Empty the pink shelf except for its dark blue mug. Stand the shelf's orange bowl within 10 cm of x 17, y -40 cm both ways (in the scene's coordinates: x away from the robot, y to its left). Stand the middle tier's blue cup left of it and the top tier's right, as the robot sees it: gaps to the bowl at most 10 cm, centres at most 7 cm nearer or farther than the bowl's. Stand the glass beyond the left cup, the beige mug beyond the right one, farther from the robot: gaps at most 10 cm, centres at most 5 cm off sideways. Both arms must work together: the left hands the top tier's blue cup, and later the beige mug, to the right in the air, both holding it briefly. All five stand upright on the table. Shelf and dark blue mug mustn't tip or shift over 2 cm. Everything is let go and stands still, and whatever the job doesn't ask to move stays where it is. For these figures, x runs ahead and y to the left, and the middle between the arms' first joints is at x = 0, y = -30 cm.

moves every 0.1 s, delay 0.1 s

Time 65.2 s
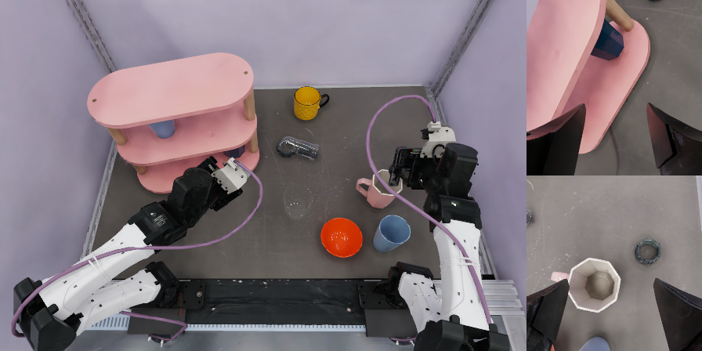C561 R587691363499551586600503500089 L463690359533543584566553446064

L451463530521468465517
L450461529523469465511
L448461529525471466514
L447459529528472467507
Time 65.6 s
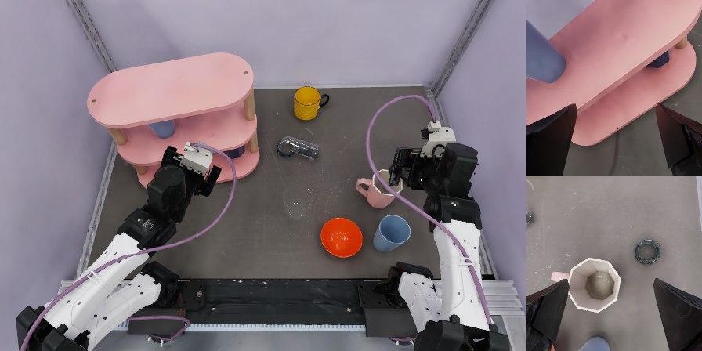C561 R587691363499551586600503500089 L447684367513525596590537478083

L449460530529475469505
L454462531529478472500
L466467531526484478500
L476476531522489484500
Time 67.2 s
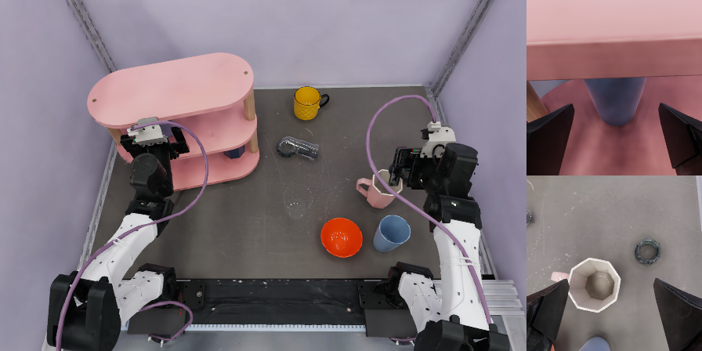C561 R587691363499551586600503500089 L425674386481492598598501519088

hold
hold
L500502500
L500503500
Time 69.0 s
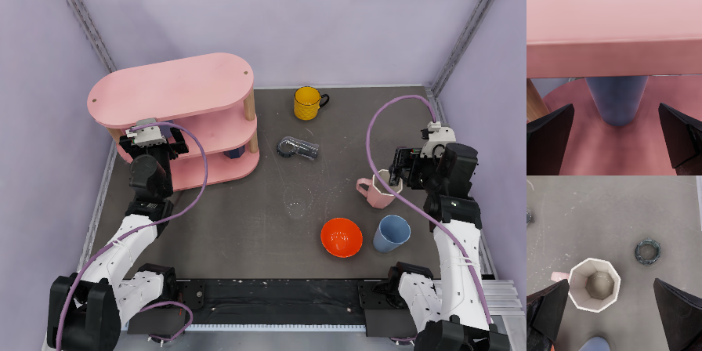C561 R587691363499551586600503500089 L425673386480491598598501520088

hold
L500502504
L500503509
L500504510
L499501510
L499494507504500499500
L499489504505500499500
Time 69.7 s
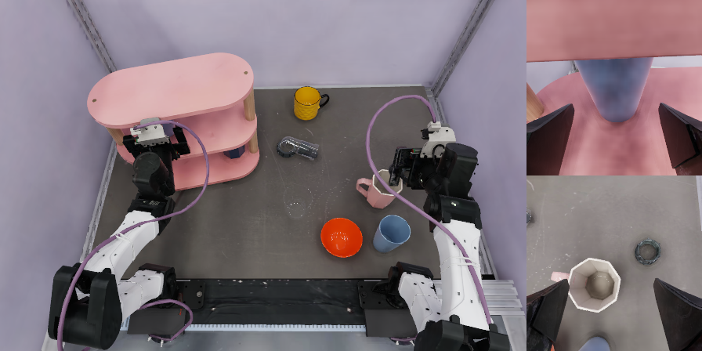C561 R587691363499551586600503500089 L425678388480496598598503520088

L500488503505501499500
L500489503505501499500
L500490503504501499500
L501490503504501499500
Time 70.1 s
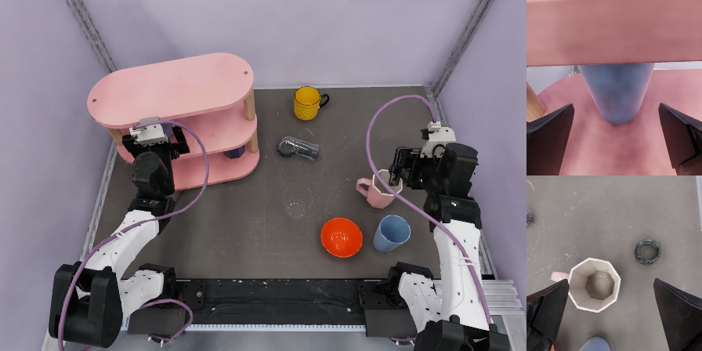C561 R587691363499551586600503500089 L424677388479495598598502521088

L502491503503501499500
L502493502503501499500
L502494502
L502495502
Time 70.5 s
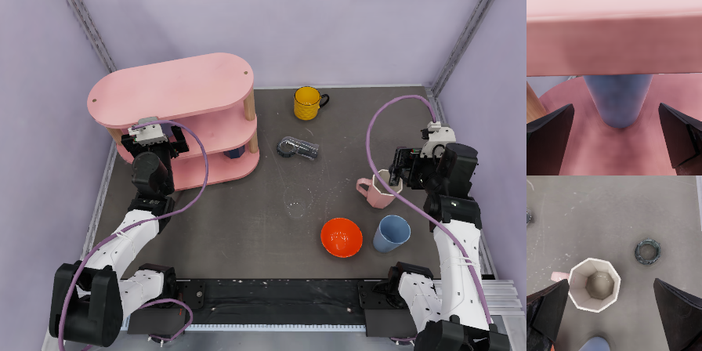C561 R587691363499551586600503500089 L424676388479493598598501521088

L502496501
L501497501
L501497500
L500498500
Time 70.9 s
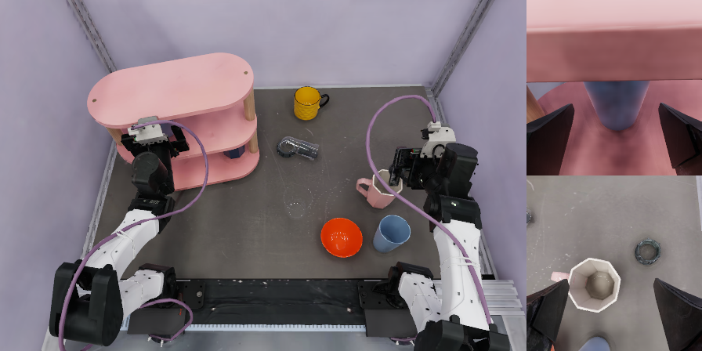C561 R587691363499551586600503500089 L424675389480491598598501520088

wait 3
L499501505
L498502510
L497502514
L496502516
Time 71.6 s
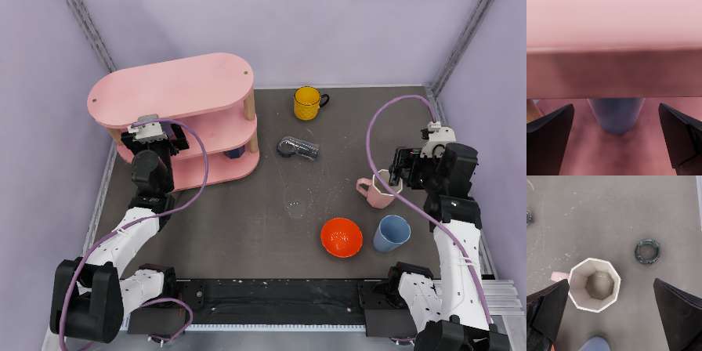C561 R587691363499551586600503500089 L424675390480492598598501520088

L497500512
L498498510
L500497505
L500498503
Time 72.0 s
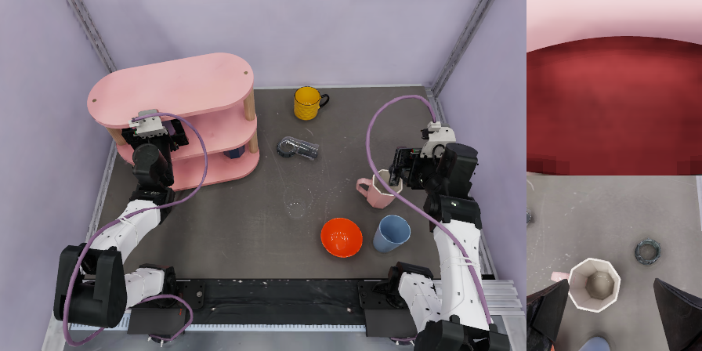C561 R587691363499551586600503500089 L423676394480493598598501521088

L500498501
L499498501
hold
hold
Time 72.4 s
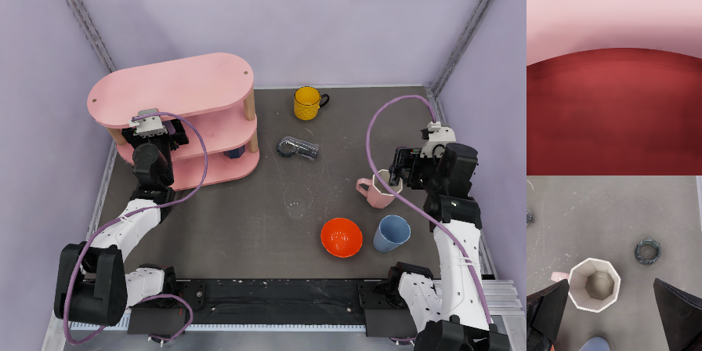C561 R587691363499551586600503500089 L424676394480492598598501520088

L499500501500500500460
L500500501500500500460
L500500500500500500460
L500500500500500500460
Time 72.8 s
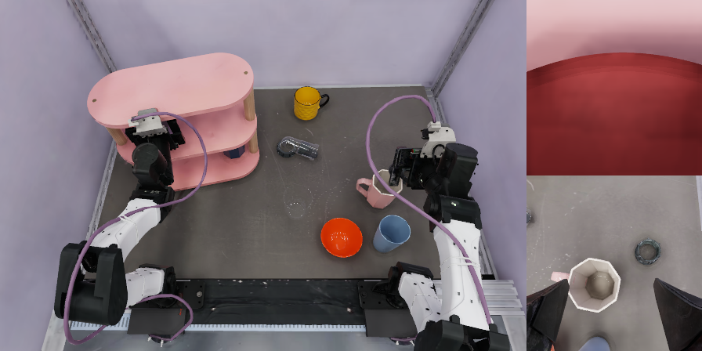C561 R587691363499551586600503500089 L423676394480492598598501520070

L500500500500500500460
L500500500500500500460
L502501490
L504501480
L509501465
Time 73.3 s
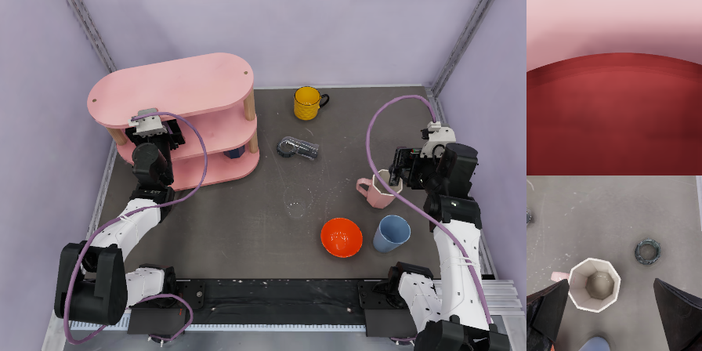C561 R587691363499551586600503500089 L423675394480491598598500520070

L511504451499501501490
L519507441498503501490
L522511437495505502490
L534516438493509502490
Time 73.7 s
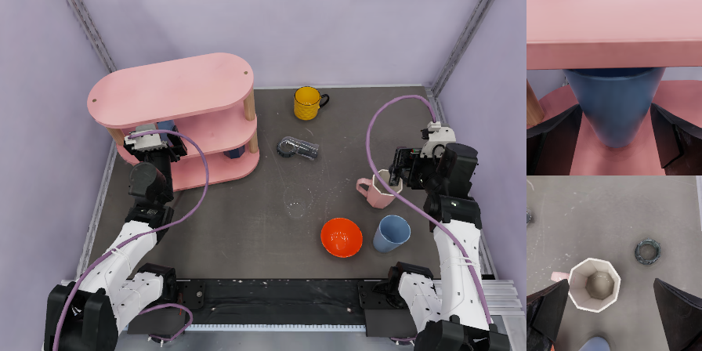C561 R587691363499551586600503500089 L429670380485485598599497515070

L543520441491513504490
L553528452491521505490
L557535461490527506490
L557545471489530508490
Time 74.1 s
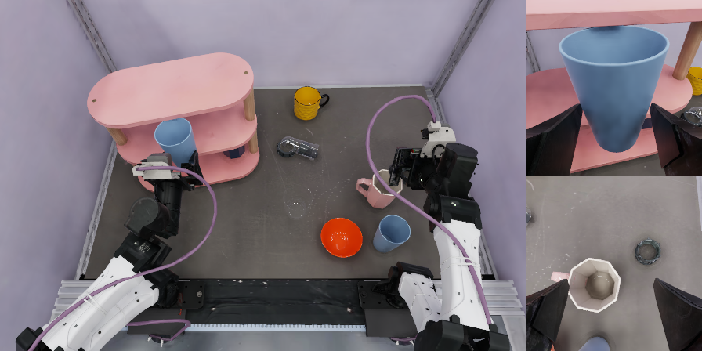C561 R587691363499551586600503500089 L446668361507484599600494492070

L561554476488534511490
L567556474488539511490
L572553469490543509490
L575548465491545508490
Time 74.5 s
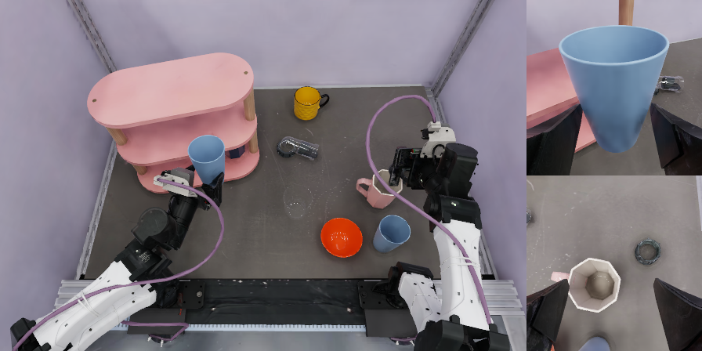C561 R587691363499551586600503500089 L462677354538492592593499462070

L576547462492546508490
L574541458494547506490
L572533455496547503490
L569527452498548500490
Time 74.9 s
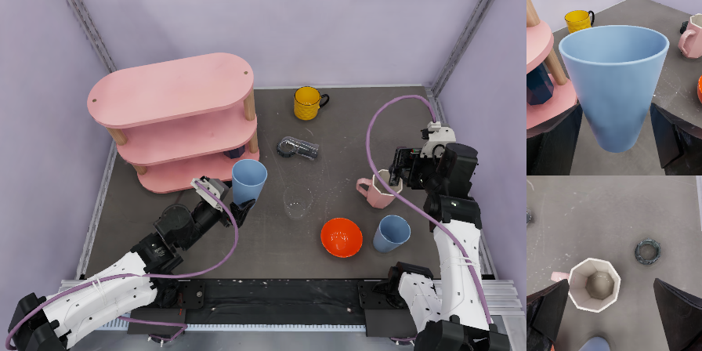C561 R587691363499551586600503500089 L483691346572507569569501428070

L568522450500548498490
L563519452502546496490
L559516454504544494490
L550509462506538491490
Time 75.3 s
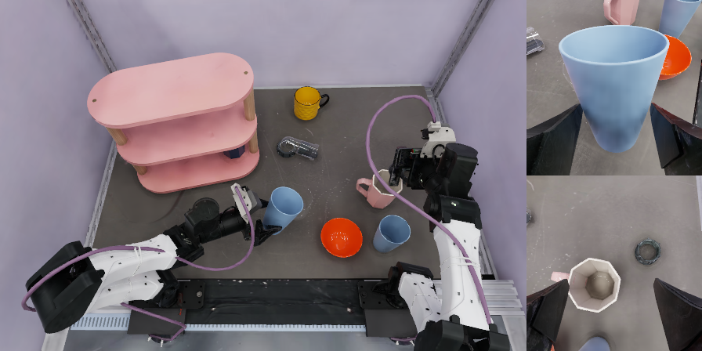C561 R587691363499551586600503500089 L502707334593518532533495406070

L545502471509533489490
L533500481510524488490
L523504487510518489490
L513507490509512490490
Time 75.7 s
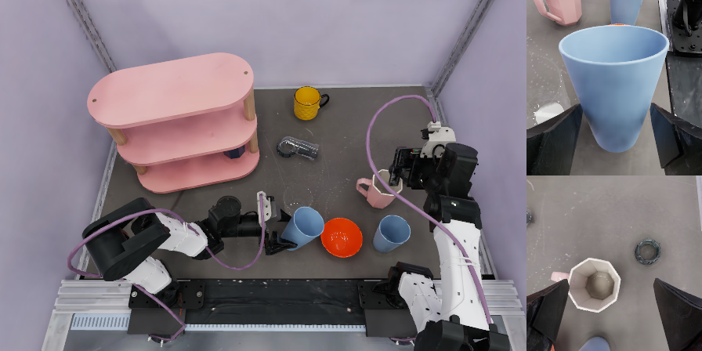C561 R587691363499551586600503500089 L514716328599517504506492401070

L507508492508508492490
L505503495508505492490
L503501496508503493490
L501500496507502494490
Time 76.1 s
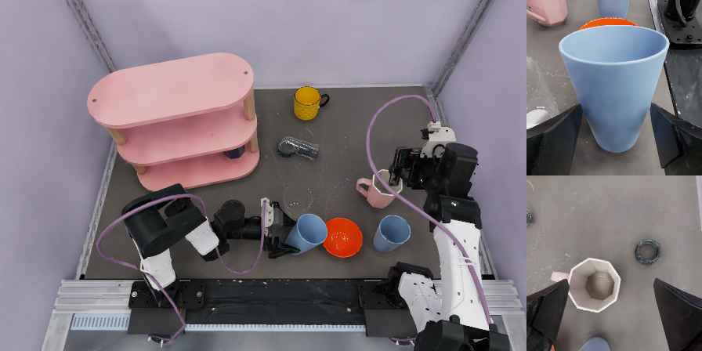C561 R587691363499551586600503500089 L516722326599513498499494400070

L500500496505502496490
L499500495504502498490
L498500495503502499490
L498500495
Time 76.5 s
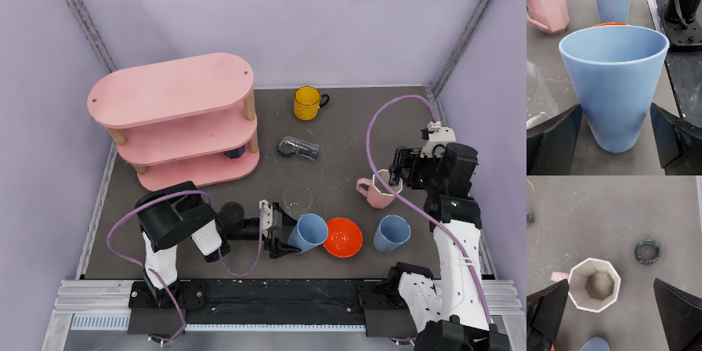C561 R587691363499551586600503500089 L517722327600509498498497400070

L498501495
L498502495
L497502495
L497502495
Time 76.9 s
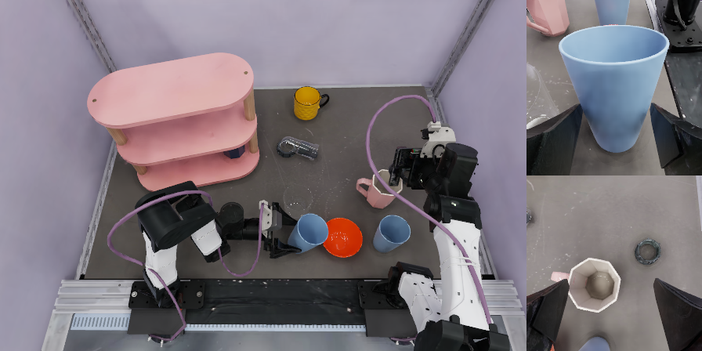C561 R587691363499551586600503500089 L517722327600508497497498400070

L497503495
L497503496
L499502497
L500501498
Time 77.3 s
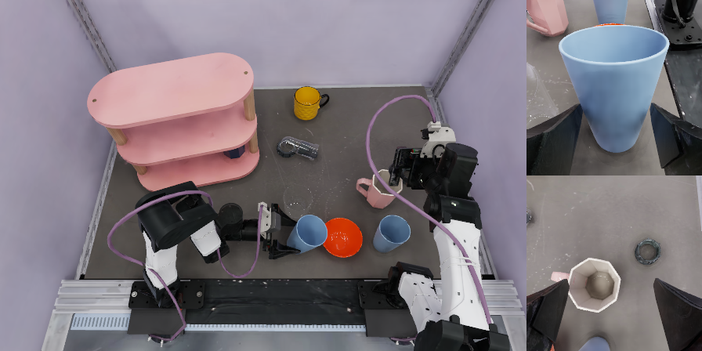C561 R587691363499551586600503500089 L516722326600508497497499400070

hold
hold
hold
hold
L500501500499499500520
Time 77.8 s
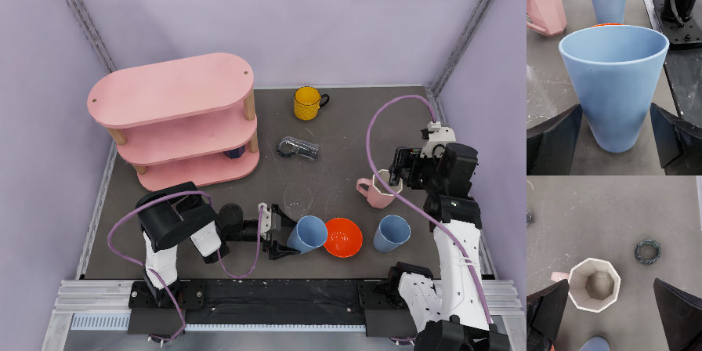C561 R587691363499551586600503500089 L516722325600508496496499400070

L500501500499499500520
L500501500500499500519
hold
L499502501
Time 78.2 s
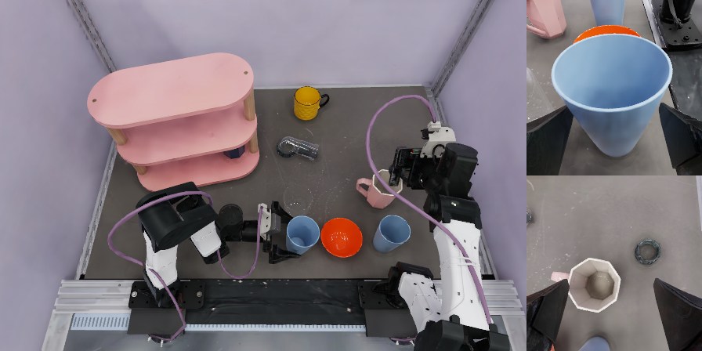C561 R587691363499551586600503500089 L517722325600507496496500400088

L499502502
L499502502
L496496501499499503500
L493491501499500505500
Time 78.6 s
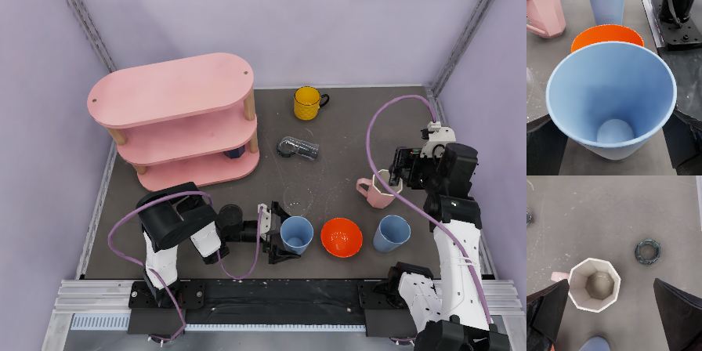C561 R587691363499551586600503500089 L516722325600508496496500400088

L489484501499500507500
L487478502501500507500
L485481502500500510500
L485488501498500512500
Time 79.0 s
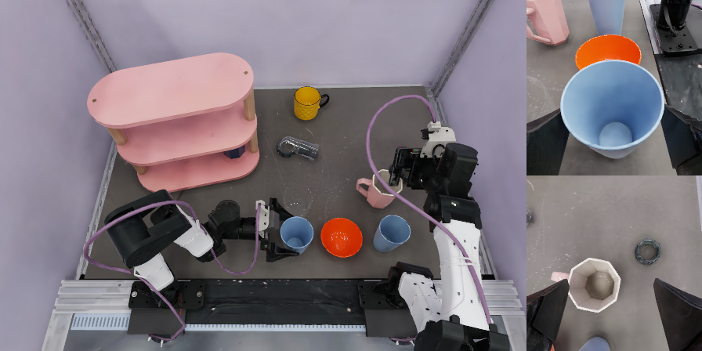C561 R587691363499551586600503500089 L515714325600509496496502400088

L486489500497500514500
L488487500497501514500
L488485501497501514500
L487486501497501513500
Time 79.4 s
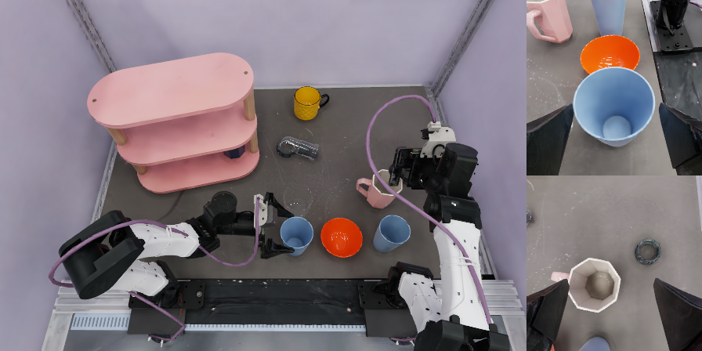C561 R587691363499551586600503500089 L511707325599517497497502400088

L488491500497501512500
L488494499497501511500
L491497499497501508500
L494497500498501505500
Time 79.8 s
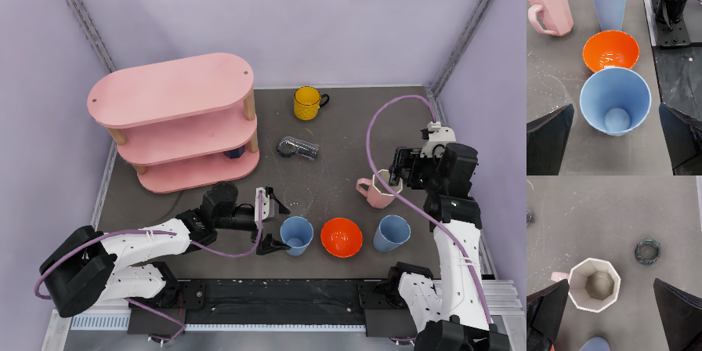C561 R587691363499551586600503500089 L509704325597526497497500400088

L496496501
L498494501
L499491502
L500489503
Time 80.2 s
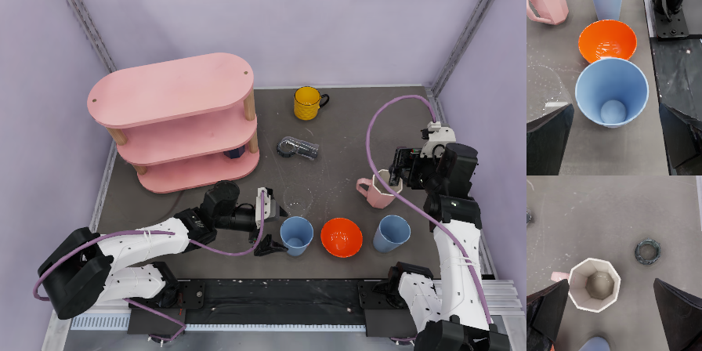C561 R587691363499551586600503500089 L508706325595530496497498400088

L500489502
L501491501
L500495498
L500500498
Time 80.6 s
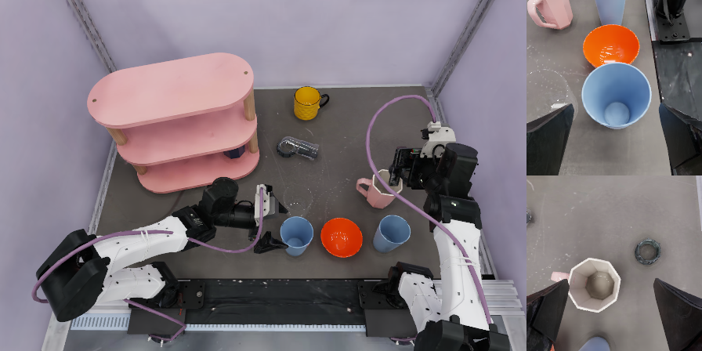C561 R587691363499551586600503500089 L508703326596529497497499400088

hold
hold
hold
hold
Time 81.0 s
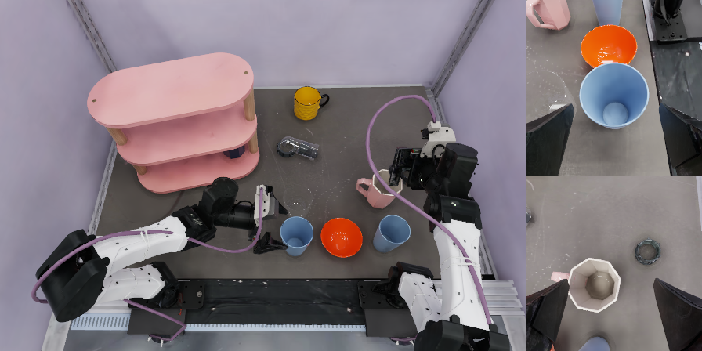C561 R587691363499551586600503500089 L508703325596529496496499400088

hold
hold
hold
hold
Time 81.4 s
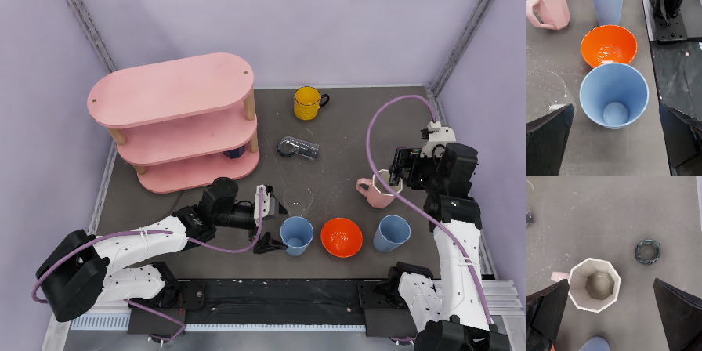C561 R587691363499551586600503500089 L508703325596529496496499400088

hold
hold
hold
hold
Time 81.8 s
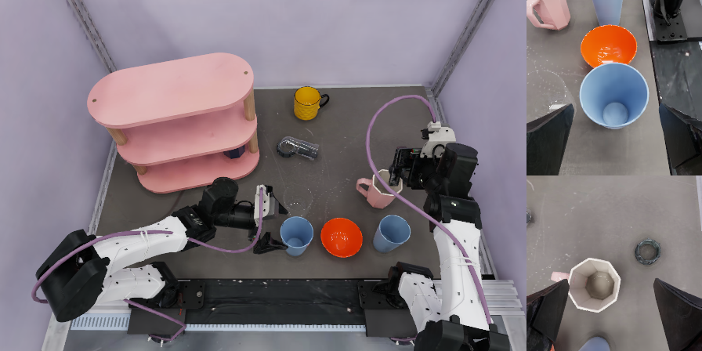C561 R587691363499551586600503500089 L508703325596529496496499400088

hold
hold
hold
hold
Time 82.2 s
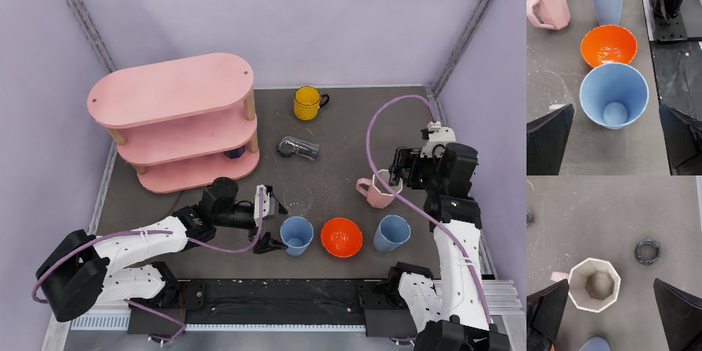C561 R587691363499551586600503500089 L508703325596529496496499400088

done
